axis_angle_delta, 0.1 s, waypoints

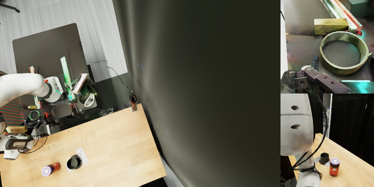R 140 -200 -7, -82 23 -52, 27 96 0, 87. Camera 492 629 1258, -23 7 -97, 28 96 0

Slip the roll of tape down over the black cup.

position: -0.2 -0.2 0.0; rotation: -0.42 -0.86 0.29 0.3; gripper: 8.5
